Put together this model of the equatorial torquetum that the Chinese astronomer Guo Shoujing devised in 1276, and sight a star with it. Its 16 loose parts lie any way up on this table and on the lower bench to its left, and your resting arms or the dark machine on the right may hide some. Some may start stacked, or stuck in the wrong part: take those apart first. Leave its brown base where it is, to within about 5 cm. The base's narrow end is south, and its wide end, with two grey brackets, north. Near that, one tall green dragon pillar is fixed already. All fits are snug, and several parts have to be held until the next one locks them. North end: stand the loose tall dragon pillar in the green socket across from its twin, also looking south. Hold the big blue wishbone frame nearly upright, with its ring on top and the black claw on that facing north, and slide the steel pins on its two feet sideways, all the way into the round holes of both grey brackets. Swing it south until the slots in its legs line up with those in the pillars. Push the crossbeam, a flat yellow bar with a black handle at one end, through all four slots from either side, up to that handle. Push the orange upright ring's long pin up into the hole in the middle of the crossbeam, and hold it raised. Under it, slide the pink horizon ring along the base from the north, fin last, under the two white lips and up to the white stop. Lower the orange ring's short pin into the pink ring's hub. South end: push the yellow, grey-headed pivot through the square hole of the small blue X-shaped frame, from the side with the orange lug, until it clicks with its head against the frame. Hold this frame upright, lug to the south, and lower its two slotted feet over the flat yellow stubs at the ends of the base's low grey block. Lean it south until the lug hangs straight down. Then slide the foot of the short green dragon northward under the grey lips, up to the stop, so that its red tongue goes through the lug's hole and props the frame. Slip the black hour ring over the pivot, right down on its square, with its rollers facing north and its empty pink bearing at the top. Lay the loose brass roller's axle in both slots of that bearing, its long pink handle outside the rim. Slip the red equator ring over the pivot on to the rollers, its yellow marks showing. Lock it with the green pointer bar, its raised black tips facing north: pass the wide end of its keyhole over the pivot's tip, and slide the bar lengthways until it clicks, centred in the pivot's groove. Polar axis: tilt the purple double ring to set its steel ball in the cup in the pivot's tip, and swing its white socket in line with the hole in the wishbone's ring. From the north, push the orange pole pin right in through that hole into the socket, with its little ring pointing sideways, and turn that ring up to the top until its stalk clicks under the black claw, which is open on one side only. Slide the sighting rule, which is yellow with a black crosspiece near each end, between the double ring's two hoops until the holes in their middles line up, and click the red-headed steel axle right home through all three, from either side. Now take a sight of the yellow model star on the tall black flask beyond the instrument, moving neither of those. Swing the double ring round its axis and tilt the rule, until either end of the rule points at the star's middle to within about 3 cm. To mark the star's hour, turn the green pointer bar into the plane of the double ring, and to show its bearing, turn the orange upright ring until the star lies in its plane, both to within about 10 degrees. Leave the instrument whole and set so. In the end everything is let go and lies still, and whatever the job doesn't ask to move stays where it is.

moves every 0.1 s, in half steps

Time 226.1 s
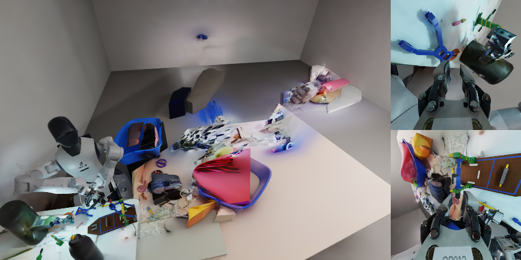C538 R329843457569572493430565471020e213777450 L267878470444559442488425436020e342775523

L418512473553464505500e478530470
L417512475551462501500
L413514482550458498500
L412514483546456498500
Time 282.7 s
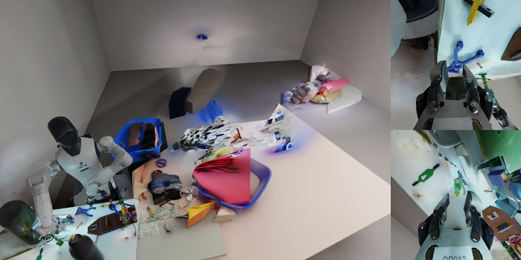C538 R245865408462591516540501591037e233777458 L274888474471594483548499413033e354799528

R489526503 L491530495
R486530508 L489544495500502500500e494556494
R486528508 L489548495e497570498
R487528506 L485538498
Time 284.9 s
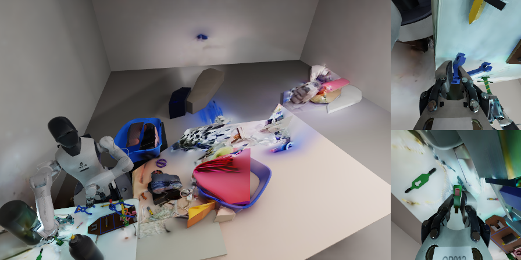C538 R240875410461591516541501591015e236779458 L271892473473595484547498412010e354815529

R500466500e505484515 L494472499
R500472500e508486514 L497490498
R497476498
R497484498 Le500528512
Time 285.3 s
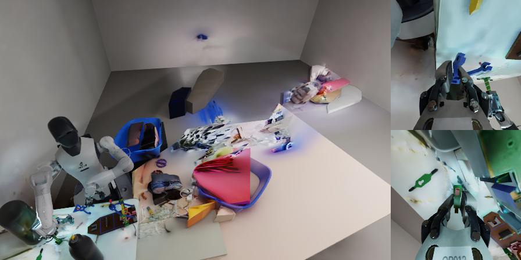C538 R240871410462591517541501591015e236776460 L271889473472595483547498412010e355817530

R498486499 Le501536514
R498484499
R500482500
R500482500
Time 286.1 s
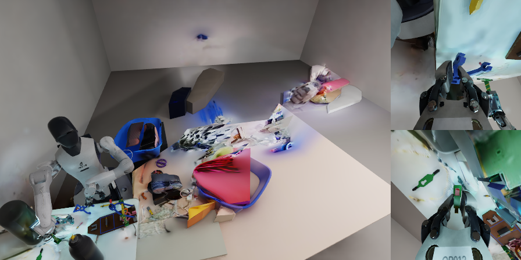C538 R240867410461591516541501591015e235774461 L271889473472594483548499412010e354824532

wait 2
R513492494496510491490
R524486487494522482490
R532470482492538471490
R536458487490548466490
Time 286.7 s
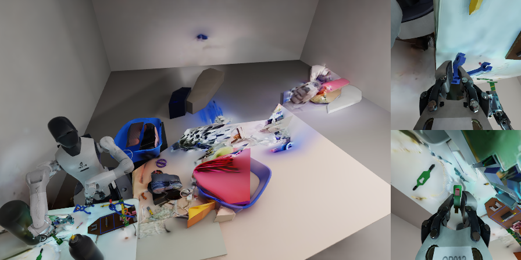C538 R245863408479596519558497581015e231772460 L271889473472594483548499412010e354824532

R547458491493558470490
R560468497495564474490
R578482503499566478490
R587490504502566482490
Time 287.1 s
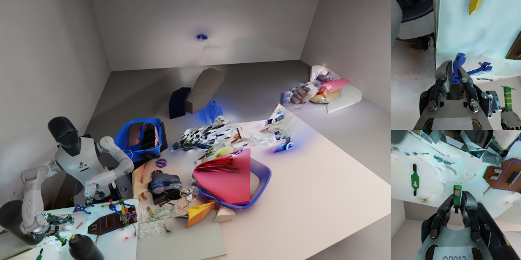C538 R259858408506598520587485546015e227768461 L271889473472594483548499412010e354824532

R596502507507566485490
R601508510509566489490
R603514516511564493490
R602516518513564494490
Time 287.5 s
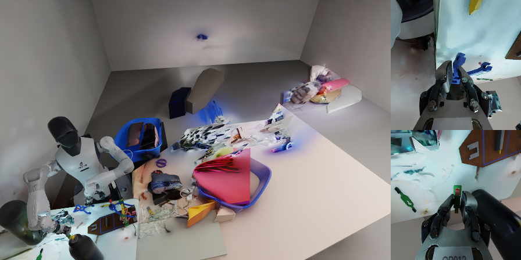C538 R280859410523595520597477498015e230770461 L271889473472594483548499412010e354824532

R589518524514566497490
R576518530514566499490
R553516537513560501490
R537512539512552503490
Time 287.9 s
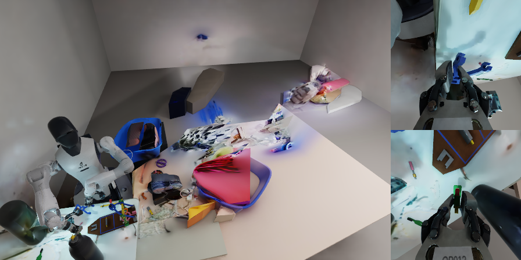C538 R295862414533593516585478452015e233770463 L271889473472594483548499412010e354824532

R517508534511540505490
R508504526510528504490
R500502519505522503490
R498502515505518503490
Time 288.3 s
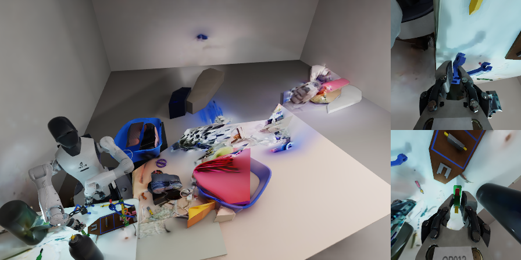C538 R297863419535593515573483434015e235767467 L271889473472594483548499412010e354824532

R495504516505518503490
R493504515505520503490
R490502517505518503490
R490502517507518504490
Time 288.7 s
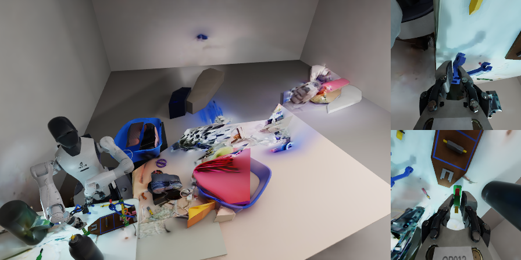C538 R297864423536592514564487424015e236765470 L271889473472594483548499412010e354824532

R489502519507518504490
R487504518506518501490e485486505
R484504518506518501490e479484499
R489504522509518501490
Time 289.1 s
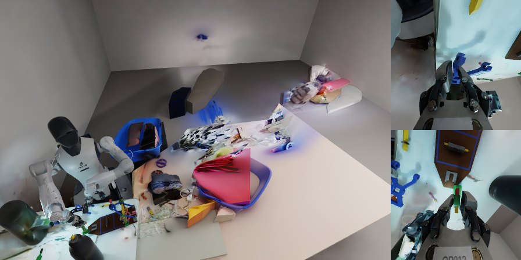C538 R294865426537592514553491416015e235763471 L271889473472594483548499412010e354824532

R491506523509516501490
R486510519508516502490
R481516516508518502490e477492491
R480520514509518501490e471494482
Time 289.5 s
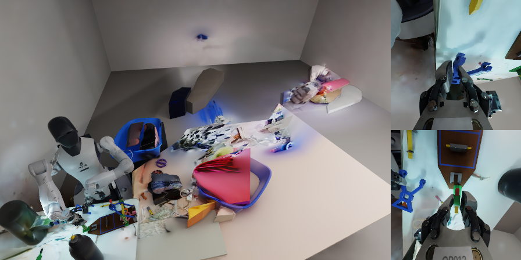C538 R292867429538591514542497409015e234762472 L271889473472594483548499412010e354824532

R487522513510512499490
R490526505506508501490
R493518500
R494510499e490502489
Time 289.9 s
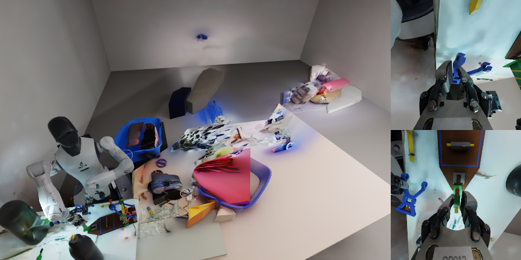C538 R290871430539591516538500407015e232762470 L271889473472594483548499412010e354824532

R497502498e489500491
hold
hold
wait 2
R498500496
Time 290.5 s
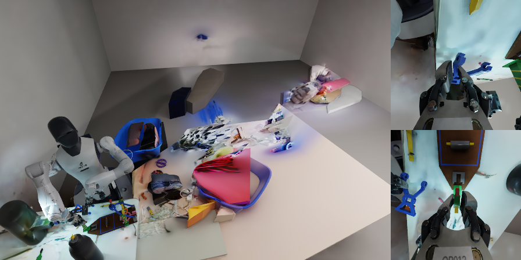C538 R290871430539591516538500407015e231762469 L271889473472594483548499412010e354824532

R497502493
R500504496
R503506499
R503508499e490504489
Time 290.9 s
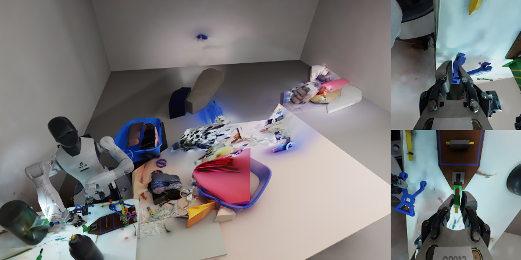C538 R290872430539591516538501407015e231763468 L271889473472594483548499412010e354824532

R504508500e488504488
R505506503
R506506501
R506506501
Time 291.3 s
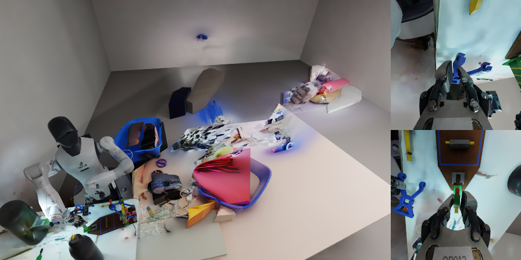C538 R291873430539591516538500407015e230764466 L271889473472594483548499412010e354824532

R506504501
R506502501
R506502501
R506502501e491502492
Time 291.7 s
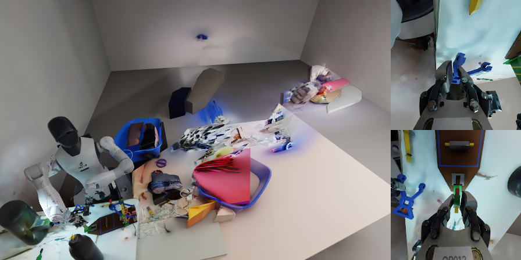C538 R291874430538591516537500407015e230764466 L271889473472594483548499412010e354824532

R502504501e487502490
hold
hold
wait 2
R500502500498498499514
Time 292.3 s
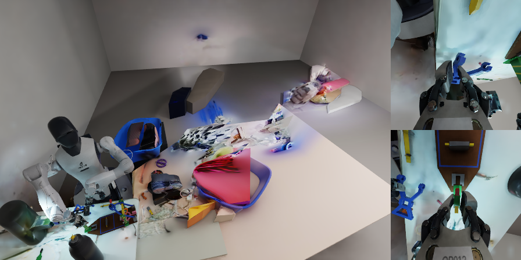C538 R292874430539591516538500407015e229765465 L271889473472594483548499412010e354824532

R500500500498498499511
R502500501500500500510
hold
hold
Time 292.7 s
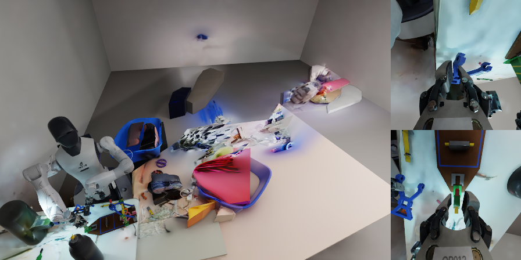C538 R292874430539591516538500408025e228764465 L271889473472594483548499412010e354824532

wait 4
R492484498
R484466495
R478454489
R477452488
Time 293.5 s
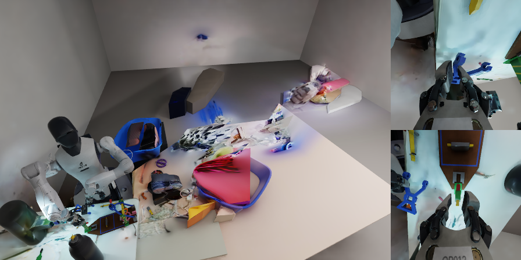C538 R289868430539591516539500408025e226761467 L271889473472594483548499412010e354824532

R478458489e460480501
R481464489e460484497
R489466495
R490468496
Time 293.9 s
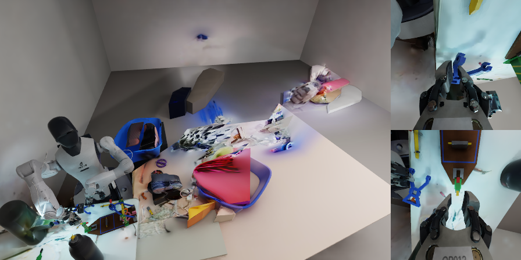C538 R286861428539591516538500408025e220758467 L271889473472594483548499412010e354824532

R492482498
R495494497e486498496
R495500497
hold
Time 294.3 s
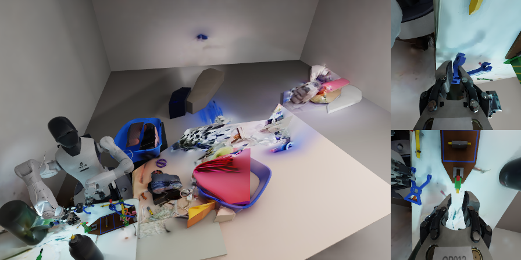C538 R285859428539591516538500408025e218758467 L271889473472594483548499412010e354824532

hold
hold
R509500485500502500540
R519502472499504502540
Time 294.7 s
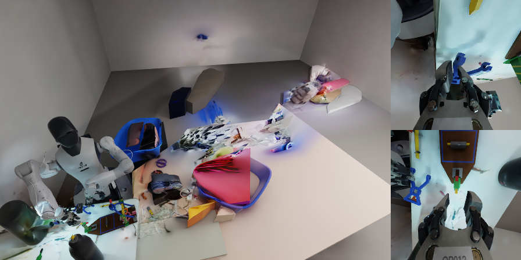C538 R286859427539591516538500407036e218758467 L271889473472594483548499412010e354824532

R527506456495510504540
R529508445493516507540e528526484
R521520435489520510540e525528482
R518528436488522509529
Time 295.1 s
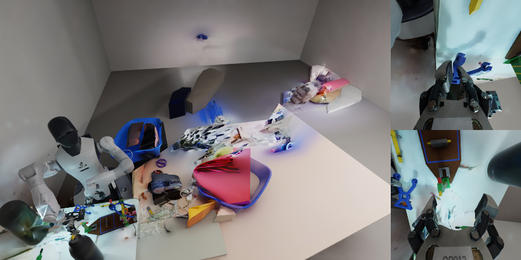C538 R291861417536593507528497404096e224763464 L271889473472594483548499412010e354824532

R511532443487518511513
R491544453489510510500
R477556460490504508500e501532472
R470566465491502506500e492534467
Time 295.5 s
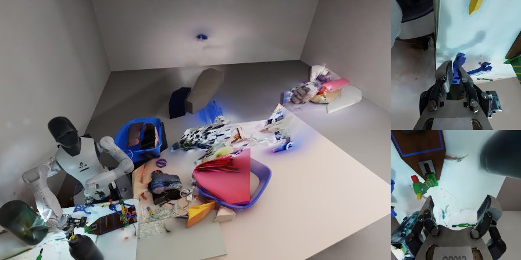C538 R290871406529596495520489403109e228769461 L271889473472594483548499412010e354824532

R484546481
R484550495506504501500
R479560496513506501500
R472572499515506502500
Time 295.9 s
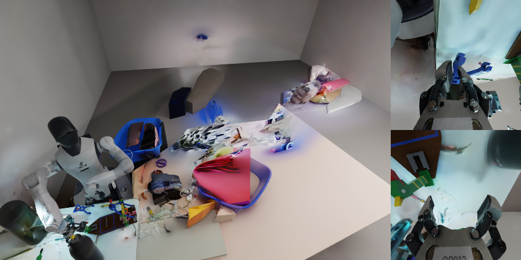C538 R286882404528596499518494402109e228776456 L271889473472594483548499412010e354824532

R480548497509504501500
R486538508512504500500e487530478
R488536512514504499500e484532476
R490538513513504501500
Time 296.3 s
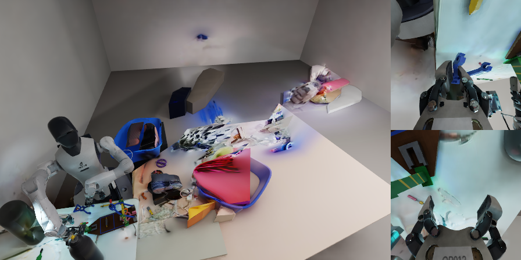C538 R283889405528596506515501401109e226782451 L271889473472594483548499412010e354824532

R494528513509502501500
R496520514507502500500
R497518512505502499500
R498514511
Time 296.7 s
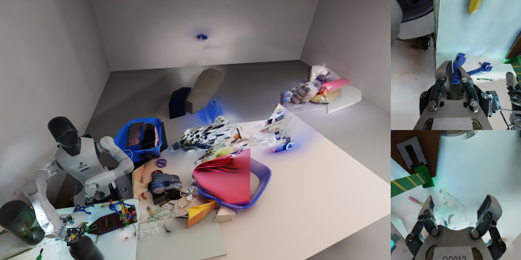C538 R282894407528596510514507401109e226785450 L271889473472594483548499412010e354824532

R498510511503500499500e486506492
R499508513e486506492
R501508514503502499500
R500510516
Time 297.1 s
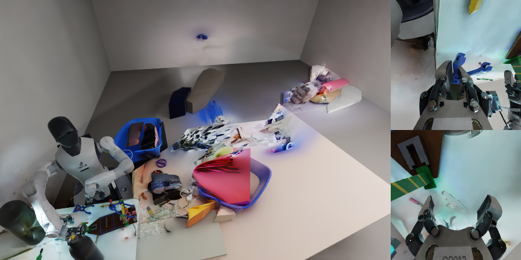C538 R282896409528595511513508401109e224786449 L271889473472594483548499412010e354824532

R498508511
R499504506
hold
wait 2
R508502502
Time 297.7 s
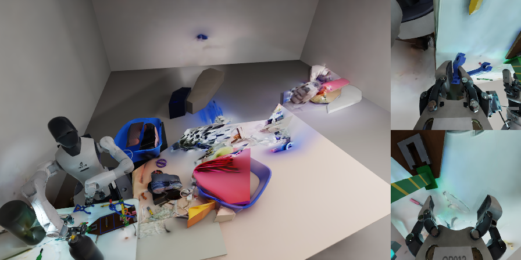C538 R282896410528595512513508401109e224786449 L271889473472594483548499412010e354824532

R511506505
R516510505
R515510507
R515506507
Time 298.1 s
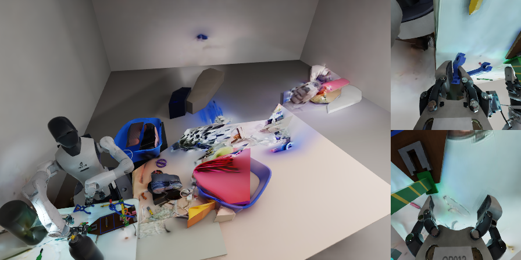C538 R284898411528595512513508401109e226787449 L271889473472594483548499412010e354824532

R513502506
R512502503
R512502503
R513500506
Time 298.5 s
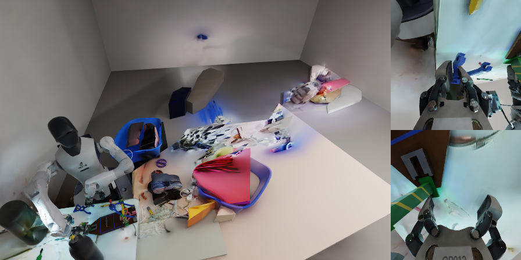C538 R286898412528595512513508401109e227788449 L271889473472594483548499412010e354824532

R513500506
R513500506e499508497
R513500506e499508497
R513500506
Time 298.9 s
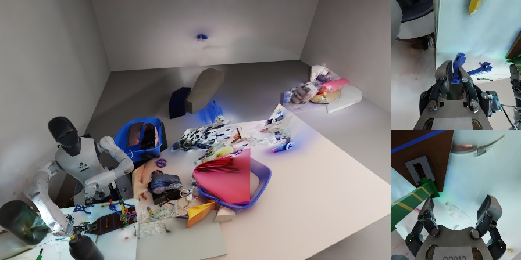C538 R289898413528595512513508401109e228788449 L271889473472594483548499412010e354824532

R512500503
R510502504
R510500504
R507500504
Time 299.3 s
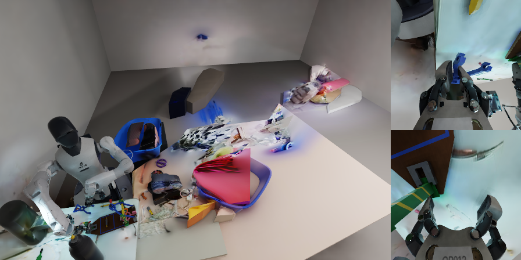C538 R291898414528595512513508401109e228789449 L271889473472594483548499412010e354824532

R508500502
R503502502
R502502501
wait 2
R502500501
R503500502
hold
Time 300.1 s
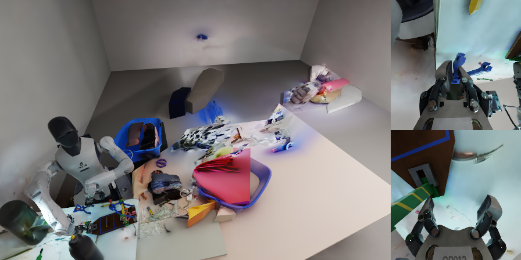C538 R291898414528595512513508401109e229789450 L271889473472594483548499412010e354824532

hold
R495498497
R490496494
R485494493
R489496495
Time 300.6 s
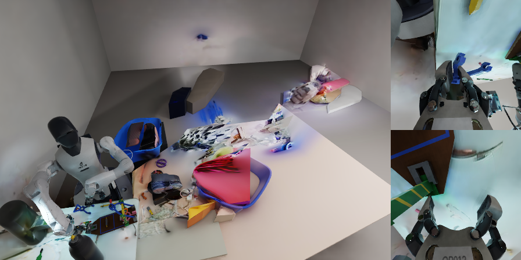C538 R290898414528595512513508401109e228788449 L271889473472594483548499412010e354824532

R489496495
R487494494
R485494493
R491496495
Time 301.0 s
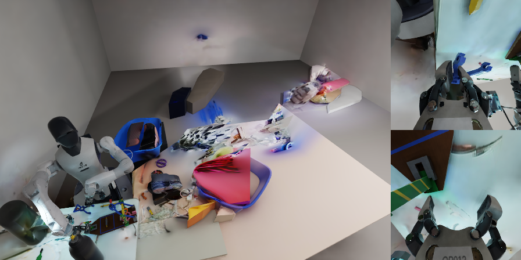C538 R288897413528595512513508401109e227787449 L271889473472594483548499412010e354824533

R497498498
hold
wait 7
R498478487496486500460 L521480504493498500490
R497458475489472498460 L542462504487496499490
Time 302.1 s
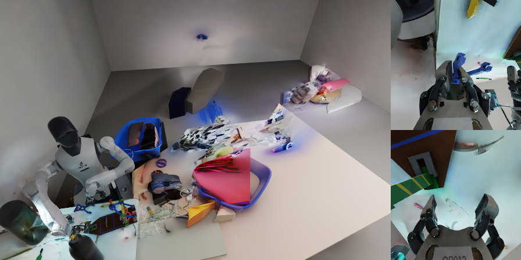C538 R288894412527596512521506402089e226786450 L273887473472594481548496413010e357823536

R512422472479456496460 L566432503477496500490
R521402485474446496460 L578414503469496500490
R535384500469440493466 L590404499467494501490
R537382509467438492480e463438522 L591400497465496504490
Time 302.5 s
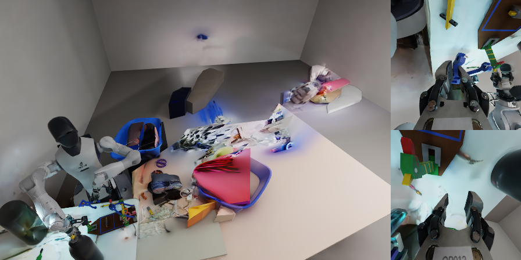C538 R290878409525597504552490415040e224777453 L287873474473589464551482416010e367816550

R541382518467438489493e458440523 L596402488464494506490
R544384520466440486500 L598404485463492508490
R543388522463442484500 L602410475465490511490
R541392521461444483500 L605414470467490515490
